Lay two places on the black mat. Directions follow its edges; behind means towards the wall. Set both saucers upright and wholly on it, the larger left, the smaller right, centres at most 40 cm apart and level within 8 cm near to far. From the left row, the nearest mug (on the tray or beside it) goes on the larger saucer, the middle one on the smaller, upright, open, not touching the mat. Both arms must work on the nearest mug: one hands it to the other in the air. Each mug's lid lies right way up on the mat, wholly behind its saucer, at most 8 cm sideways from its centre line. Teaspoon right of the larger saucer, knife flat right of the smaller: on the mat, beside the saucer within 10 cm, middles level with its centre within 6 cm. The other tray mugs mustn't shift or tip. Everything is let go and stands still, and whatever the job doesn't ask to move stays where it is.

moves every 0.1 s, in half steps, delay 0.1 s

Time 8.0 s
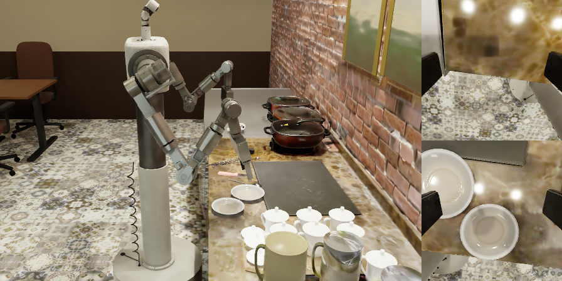C520 R540685658527596505516500401094e478669632 L526684867497600500515501401094e471656866 E498540

hold
E375547
E375547
E421517
E479501
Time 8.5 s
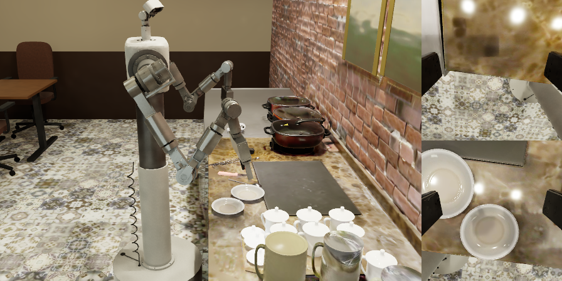C520 R540685658527596505516500401094e478669632 L526684867497600500515501401094e471656866 E479548

hold
hold
R503500489501500498460
R506500477500502494460
R508502456500504487462
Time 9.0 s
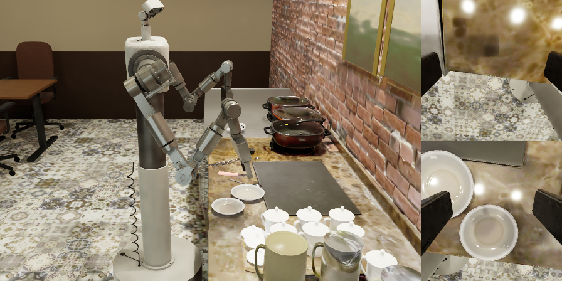C520 R540685657528596505515501401066e476670630 L526684867497600500515501401094e471656866 E475549

R510502441502504485478
R514502419501504481492
R520502403501506475500e404500420
R518504391502508472500e384494417
R517504385502506472500
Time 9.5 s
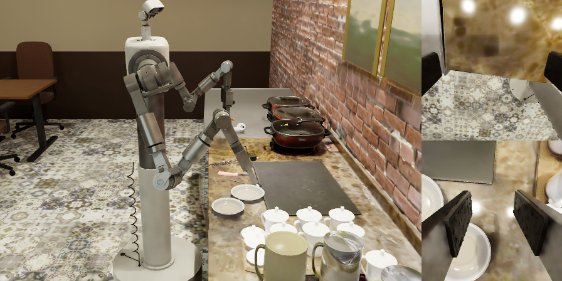C520 R545685640544589505512500401037e461671617 L526684868497600500515501401094e471656867 E475549

R519504384502506470500
R518504384502508470500
R514506396501508475500
R513504409502506479500
R510502435502504485500
